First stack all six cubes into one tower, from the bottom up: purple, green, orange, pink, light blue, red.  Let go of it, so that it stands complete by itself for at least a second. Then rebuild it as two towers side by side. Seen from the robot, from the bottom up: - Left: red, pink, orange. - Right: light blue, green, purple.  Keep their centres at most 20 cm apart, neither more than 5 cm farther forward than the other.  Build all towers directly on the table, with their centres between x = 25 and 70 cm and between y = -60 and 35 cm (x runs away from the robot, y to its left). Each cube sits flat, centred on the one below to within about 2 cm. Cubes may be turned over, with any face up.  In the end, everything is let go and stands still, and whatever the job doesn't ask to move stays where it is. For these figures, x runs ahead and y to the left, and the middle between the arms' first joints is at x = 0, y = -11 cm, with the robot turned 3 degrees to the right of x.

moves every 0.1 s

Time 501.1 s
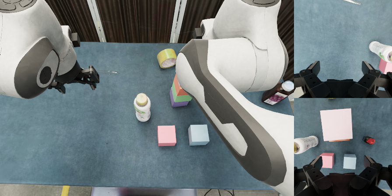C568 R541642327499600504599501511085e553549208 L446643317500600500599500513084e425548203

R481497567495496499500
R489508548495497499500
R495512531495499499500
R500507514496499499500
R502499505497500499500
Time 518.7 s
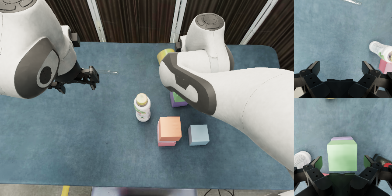C568 R537679341499600500599501513085e550558238 L446643317500600500599500513084e425548203

hold
R498499499
R499498499
R500498498
R501499498
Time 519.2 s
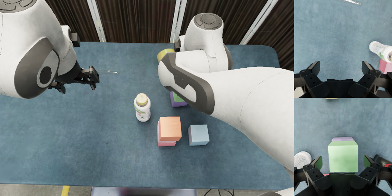C568 R536679341500600500599500514085e550559238 L446643317500600500599500513084e425548203

R501499498
R500499498
R500499498
R500499498
R500506498500499500500
R500513498
R500524499
R500533500
R500535501
R500533502
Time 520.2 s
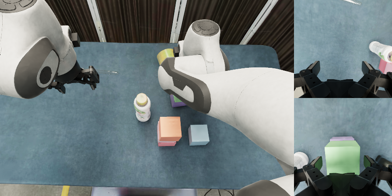C568 R536686340500600498599500514085e550560241 L446643317500600500599500513084e425548203

R500524502
R500516503
R500509503502499500460
R500506503502499500460
R500497502502499500460
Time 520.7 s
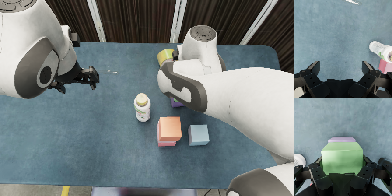C568 R536690340500600498599500514069e549562243 L446643317500600500599500513084e425548203

R501489501502499500460
R512482487502499500460
R523475473502499500460
R538476449501501500460
R549480430500502501490
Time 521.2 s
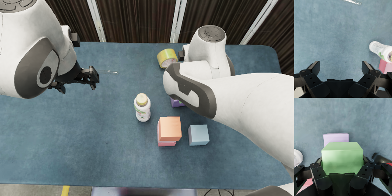C568 R543685335501600499599499514067e551558237 L446643317500600500599500513084e425548203

R551486416501505501490
R547490409501508501490
R527491412503509502490
R508491416504508501490
R490499436504505501490
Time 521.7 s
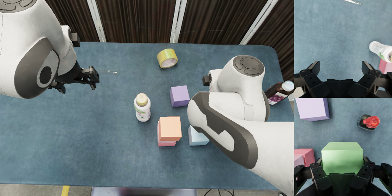C568 R558683307501600496600499505067e555550216 L446643317500600500599500513084e425548203

R480507453504504501490
R482514473504503501490
R487518486503502501490
R493514494503502501490
R496509498503502501490
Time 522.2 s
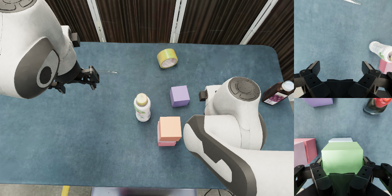C568 R554686298501600498600499504067e554549208 L446643317500600500599500513084e425548203

R497506501502502501490
R497505501502502501490
R497505501502502501490
R497505501502502501490
R497504500
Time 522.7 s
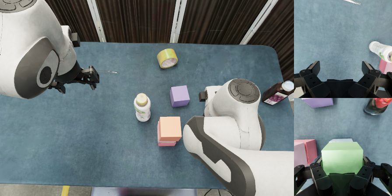C568 R554687298500600500600500504067e554549209 L446643317500600500599500513084e425548203

R498503499
hold
hold
hold
hold
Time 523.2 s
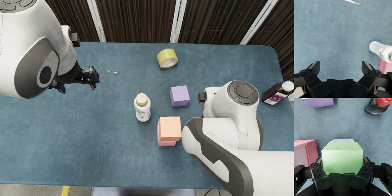C568 R553688298500600500600500503067e554549209 L446643317500600500599500513084e425548203

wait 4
R500502501
R500504502499499500490
R500506502498499500490
R500509503497499500490
R500508503
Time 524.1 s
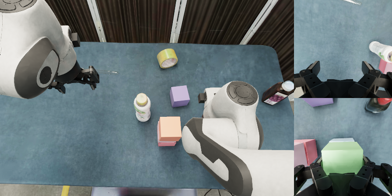C568 R553689297500600499600500503067e554549210 L446643317500600500599500513084e425548203

R501507505
R501504506499499500518
R500502506499499500518
R500493506499499500518
R500485506499499500511
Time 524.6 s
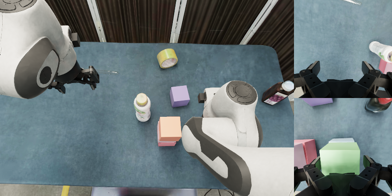C568 R553689298500600499600500502084e554549211 L446643317500600500599500513084e425548203

R501472507
R502461507
R502460526499498500500
R503463545499496500500
R493484564498494500500
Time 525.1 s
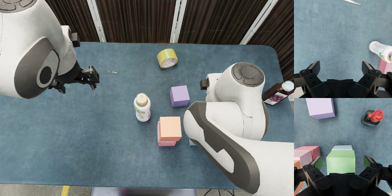C568 R553678308500600501600500504085e554549211 L446643317500600500599500513084e425548203

R483505577497493500500
R469529580496492500500
R459545579495492500500
R459551567496494500500
R464550558498496499500
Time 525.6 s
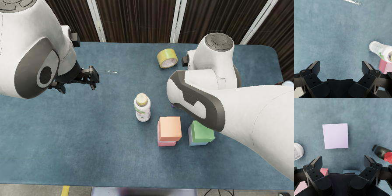C568 R541686332499600500599501512085e552556234 L446643317500600500599500513084e425548203

R477540542
R488530529
R497515518
R501505512
R502498508
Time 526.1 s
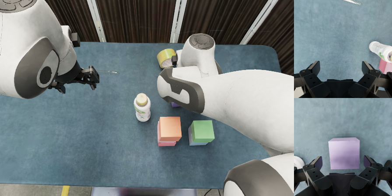C568 R535697340498600499599502513085e550564247 L446643317500600500599500513084e425548203

R503496506
R503496505
R503497504
R502498503
R502499501
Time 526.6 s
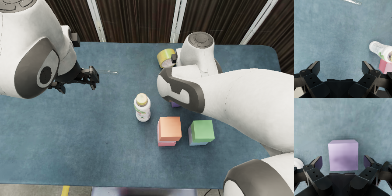C568 R535696341499600500599501513085e550564247 L446643317500600500599500513084e425548203

hold
hold
hold
hold
hold
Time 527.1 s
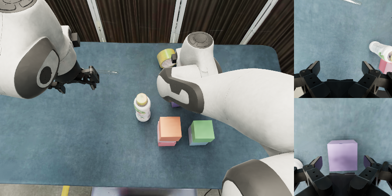C568 R536696341500600500599500513085e549564247 L446643317500600500599500513084e425548203

hold
hold
hold
hold
R500507503500499501500
R500514505500498501500
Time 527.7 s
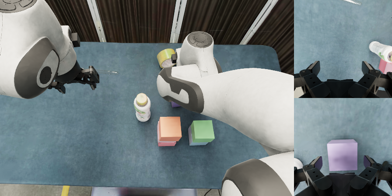C568 R536696341500600500599500513085e549565247 L446643317500600500599500513084e425548203

R500524506
R500532507
R500532507
R500530507502498501500
R500521507503498501500
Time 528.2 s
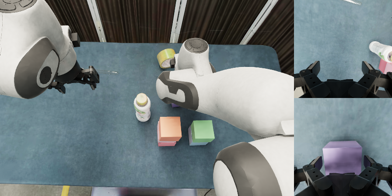C568 R536705341500600497599500513085e549569253 L446643317500600500599500513084e425548203

R500513507503498501500
R500506507504498501460
R500502507504498501460
R501492506503498501460
R501483505503498501460
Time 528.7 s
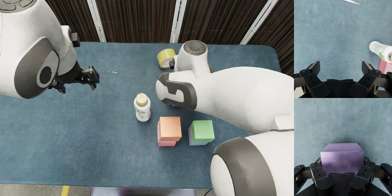C568 R535708342500600498599500514067e549570254 L446643317500600500599500513084e425548203

R502461499503499501460
R504440492502499500460
R509422476501500500460
R513411461501502501490
R519414443501504501490
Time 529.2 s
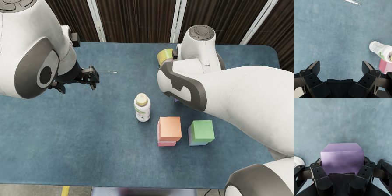C568 R537688341501600499599499513067e550562242 L446643317500600500599500513084e425548203

R522421429501505501490
R524434416501506502490
R525444409501507502490
R526461406502506502490
R526474406502505502490
